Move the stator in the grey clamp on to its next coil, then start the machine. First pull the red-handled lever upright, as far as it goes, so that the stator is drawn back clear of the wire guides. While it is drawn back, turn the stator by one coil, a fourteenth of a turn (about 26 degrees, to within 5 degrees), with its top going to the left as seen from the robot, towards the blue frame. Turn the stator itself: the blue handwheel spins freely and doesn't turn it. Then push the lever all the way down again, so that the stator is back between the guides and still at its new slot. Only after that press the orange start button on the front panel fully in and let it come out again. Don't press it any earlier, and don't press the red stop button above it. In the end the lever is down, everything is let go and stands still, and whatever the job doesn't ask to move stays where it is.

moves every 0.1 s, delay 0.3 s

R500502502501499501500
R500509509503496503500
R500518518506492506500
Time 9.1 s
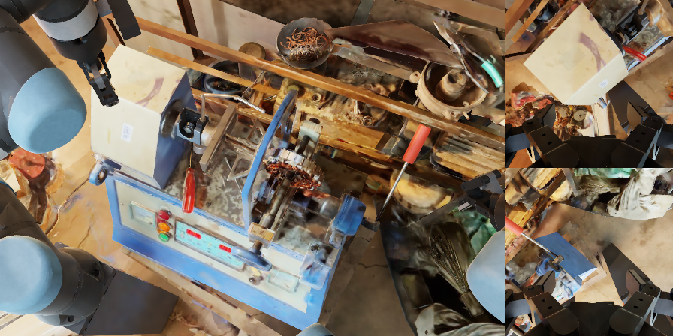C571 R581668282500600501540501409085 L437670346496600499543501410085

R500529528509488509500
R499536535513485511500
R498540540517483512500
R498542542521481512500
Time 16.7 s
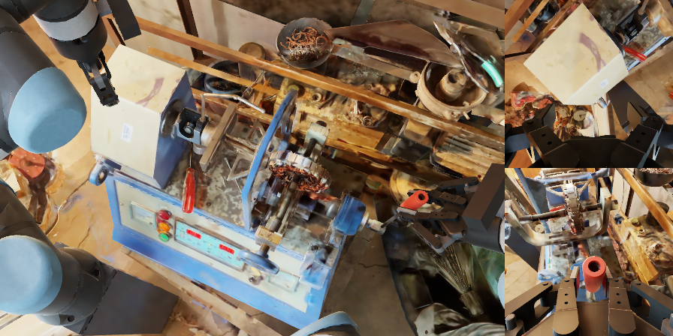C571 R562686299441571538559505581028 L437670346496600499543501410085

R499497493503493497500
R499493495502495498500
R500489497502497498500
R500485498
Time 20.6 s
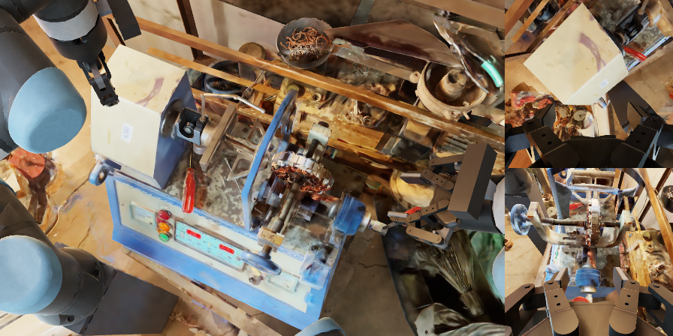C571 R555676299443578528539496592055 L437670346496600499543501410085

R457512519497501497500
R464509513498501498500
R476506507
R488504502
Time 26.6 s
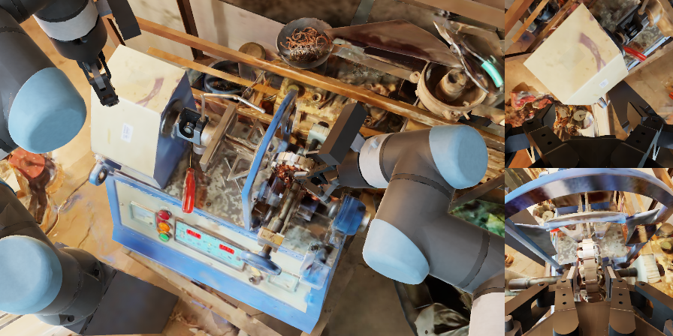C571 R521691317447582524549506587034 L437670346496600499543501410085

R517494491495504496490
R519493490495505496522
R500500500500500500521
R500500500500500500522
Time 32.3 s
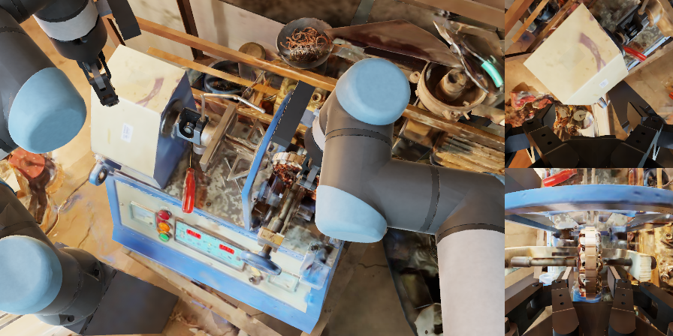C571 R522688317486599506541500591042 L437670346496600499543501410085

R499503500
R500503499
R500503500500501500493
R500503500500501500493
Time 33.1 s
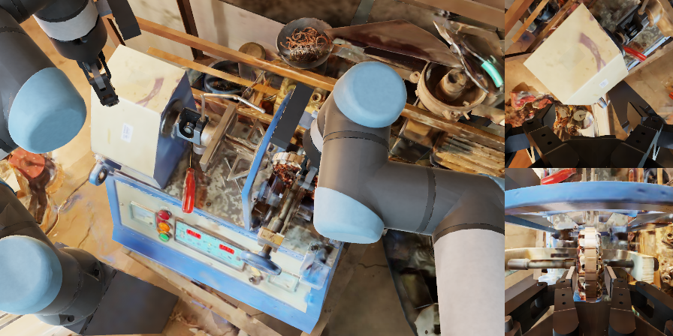C571 R522689317486599506542500591035 L437670346496600499543501410085

R500500499499510501500
R501500500499509500500
R501500500499508500500
R501499500499506500500
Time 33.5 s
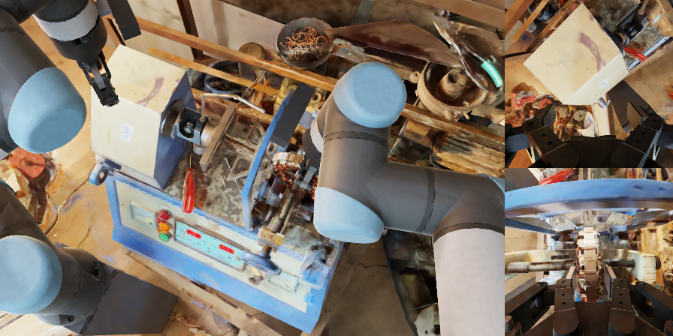C571 R522690317485599506547501588035 L437670346496600499543501410085

R501499500500504500500
hold
hold
hold
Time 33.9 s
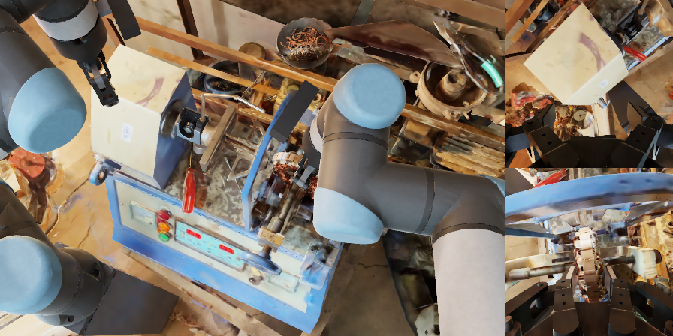C571 R522690317486599506554503584035 L437670346496600499543501410085

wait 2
R501499500499502500500
R501499500499503500500
R501499500499504500500
R500499500500504500500
R500499500500505500500
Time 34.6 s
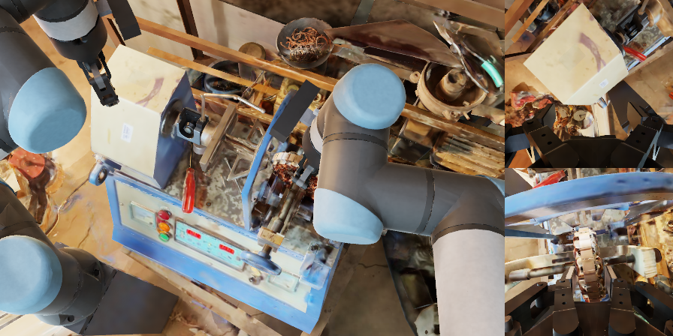C571 R522690317486599506556503583035 L437670346496600499543501410085

R500499500500504501500
R501499499500503502500
R501499499501501503500
R502499499502501505500
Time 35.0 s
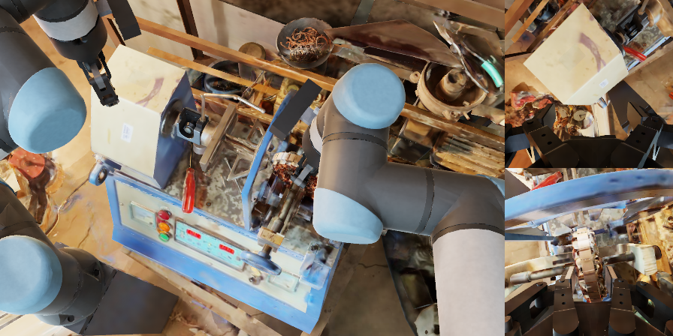C571 R522690317486599506559503580036 L437670346496600499543501410085

R503499499503501507500
R503499499503501506500
R503500499503501506500
R502500499502501506500
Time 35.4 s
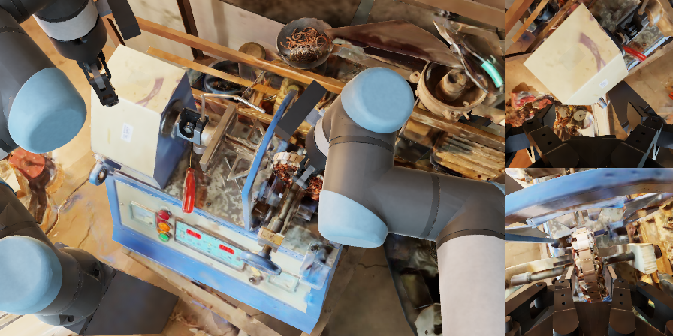C571 R522690316482598508560505580036 L437670346496600499543501410085

R503500499502501506500
R503500499502500506500
R502499499502500504500
R502499499502500504500
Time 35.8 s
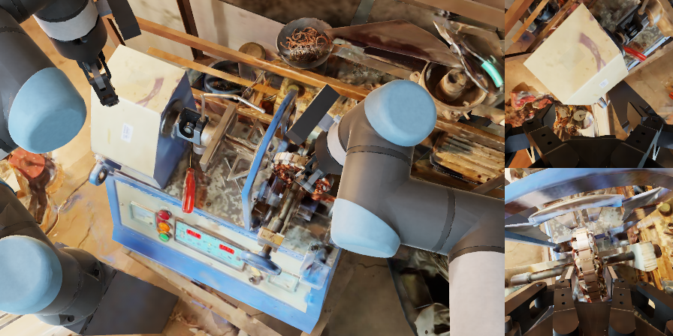C571 R523691316475596511560506580036 L437670346496600499543501410085

R502500499502501504500
R503500499502501505500
R503500499502501505500
R502500499501501504500
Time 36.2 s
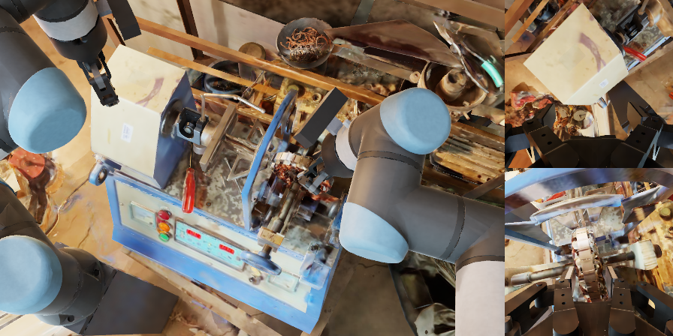C571 R524691316469594513559508580036 L437670346496600499543501410085

R502500499502501504500
R502500499502501505500
R503500499502501505500
R502500499501500504500
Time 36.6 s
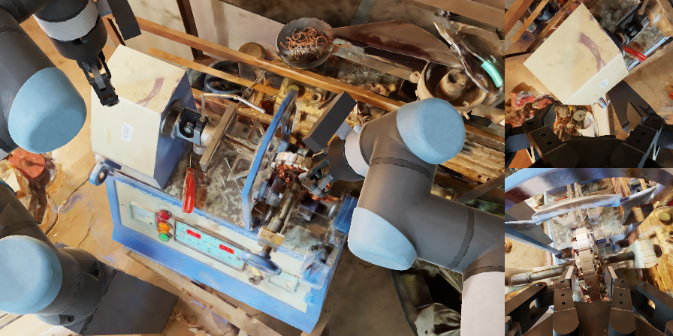C571 R524691316464592516559509580036 L437670346496600499543501410085

R502500499501500503500
hold
hold
hold
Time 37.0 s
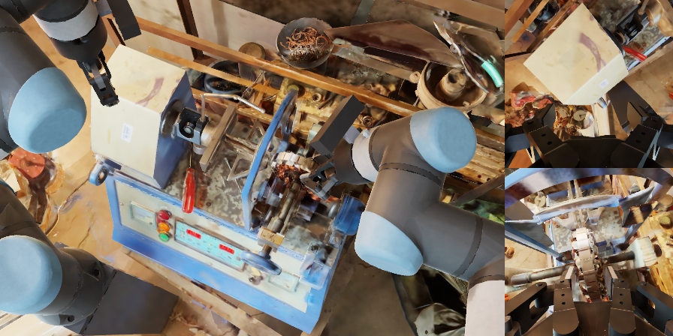C571 R525691315459590518558510581036 L437670346496600499543501410085

hold
R501499499500501500514
R501499499500501500514
R501499500500501500513
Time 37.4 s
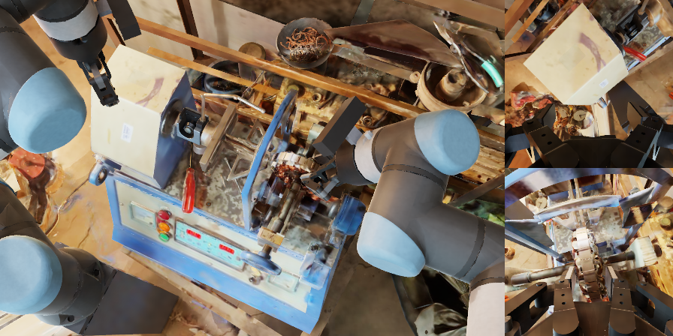C571 R525691315458589518558510581036 L437670346496600499543501410085

hold
hold
hold
hold
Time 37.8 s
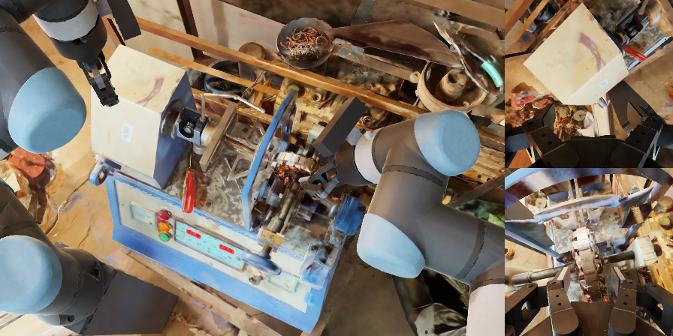C571 R525691315459589519559510580050 L437670346496600499543501410085

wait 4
R503494499501498500500
R505489498502496500500
R508486497504494501500
R508486496506492502500
R506491497504494502500
R507491497505494503500
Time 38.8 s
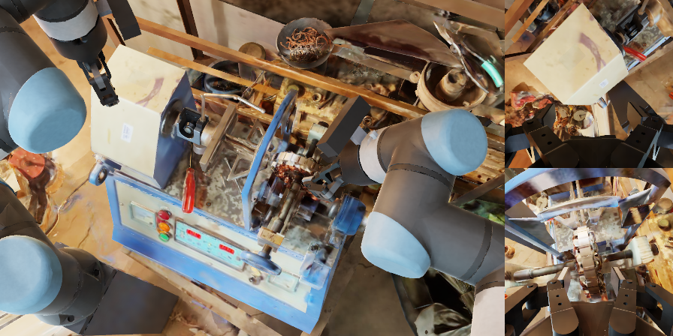C571 R526689315458589519556509582050 L437670346496600499543501410085

R508492497506493504500
R509492497507493504500
R504496498504496502500
hold
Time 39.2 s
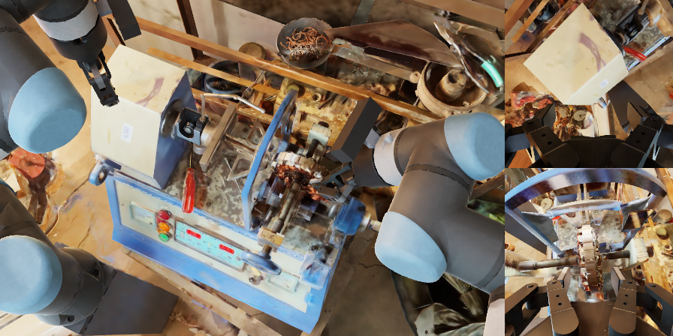C571 R529685313454586520549506587050 L437670346496600499543501410085

hold
hold
hold
R502501499
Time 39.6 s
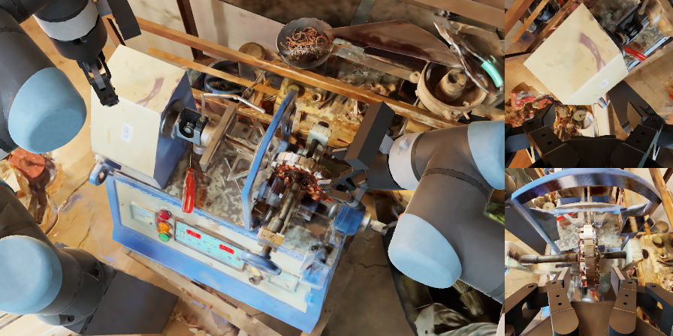C571 R531684313451584522545503589050 L437670346496600499543501410085

R510499496500499501500
R522496492501498501500
R532493487502498502500
R539490483503498502500
R542487479504497503500
R542485476506497504500
R539483474507497504500
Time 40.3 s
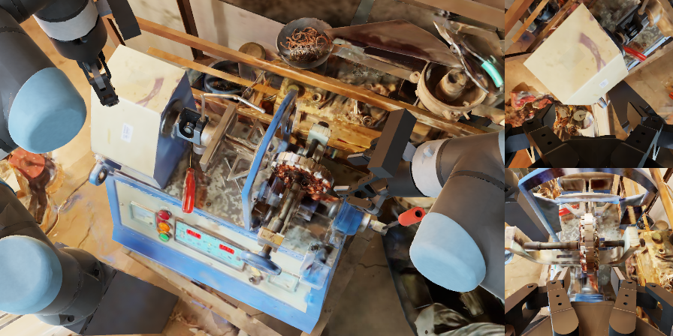C571 R539682309449583522543503590050 L437670346496600499543501410085

R534483474508498504500
R529482476507499504500
R523484480507500504500
R517487485506500503500
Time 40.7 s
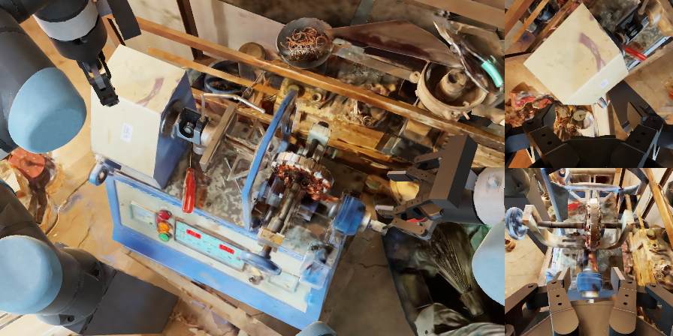C571 R553677300444578526540498592050 L437670346496600499543501410085

R510491491505499501500
R505496496
R502498499
hold
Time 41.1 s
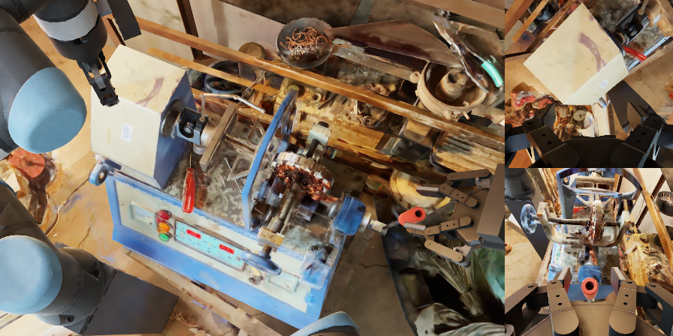C571 R561672293440573532540493592050 L437670346496600499543501410085

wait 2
R500505501500500500490
R500511502500501500490
R500510501500501500491
R500511501
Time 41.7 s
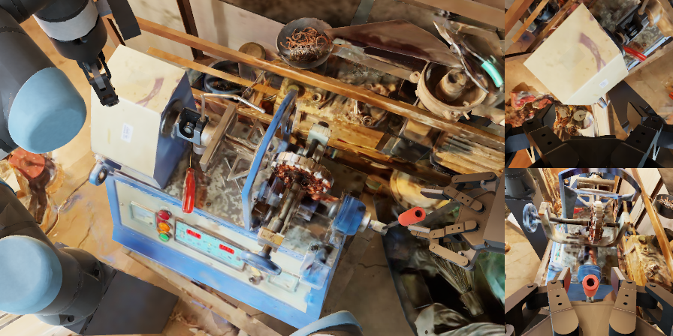C571 R561672292440573533539491592050 L437670346496600499543501410085

R500513501
R499517502499500500488
R499516502499500500488
R499515504499501501489
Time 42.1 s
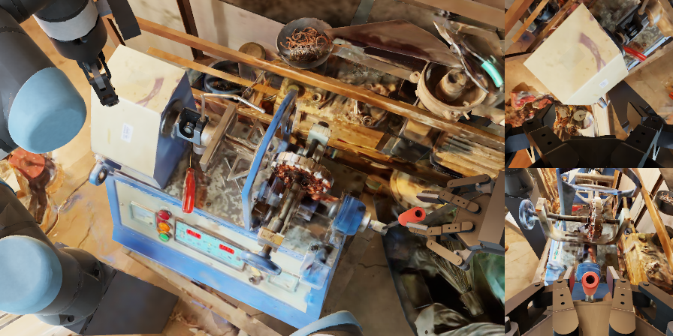C571 R562675293440573533540491591040 L437670346496600499543501410085

R500514506498503502500
R501511510496507504500
R502509513494511505500
R501506509496508504500
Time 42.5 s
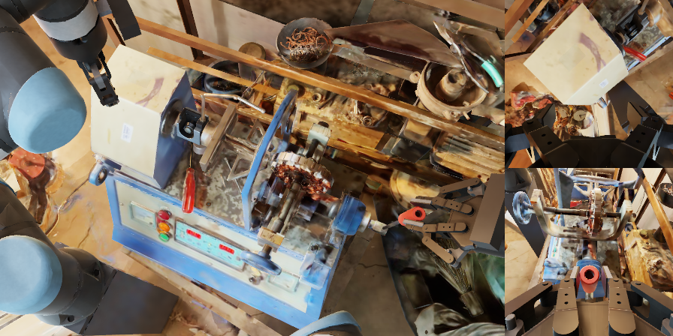C571 R562680293441573533540491591028 L437670346496600499543501410085

R501504510495510505500
R502502512494512506500
R502502512494511505500
R502503512495511505500
